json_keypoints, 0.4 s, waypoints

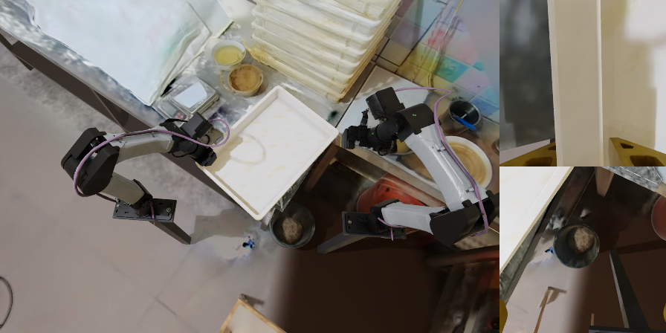R 205 -305 205, 22 8 -97, 1 -100 -8, 94. L 199 194 44, 15 -32 -94, -62 -77 17, 22. Camera -223 24 1003, 38 2 -92, 7 -100 1
{"right": {"points": [178.3, -314.9, 321.9, 203.8, -247.8, 210.0, 205.4, -361.8, 200.6]}, "left": {"points": [181.4, 232.4, 156.6, 186.2, 178.1, 47.6, 211.9, 210.0, 40.8]}}

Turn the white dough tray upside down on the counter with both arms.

{"right": {"points": [170.4, -287.2, 298.7, 190.9, -218.8, 186.6, 189.2, -332.6, 175.1]}, "left": {"points": [214.0, 234.5, 168.8, 198.8, 180.8, 61.9, 221.3, 191.0, 56.5]}}
